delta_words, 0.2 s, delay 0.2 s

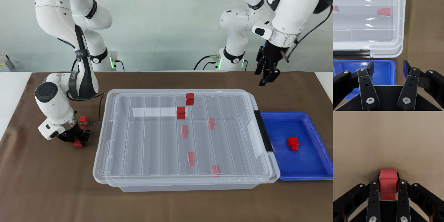R -361 872 462, 0 100 1, -100 0 -2, 31. L 365 582 589, 0 100 0, -2 0 100, 56. Camera 886, 2 80 59, 100 -3 0

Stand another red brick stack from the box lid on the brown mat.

R down 1 away 2 open 25 L right 0 close 1
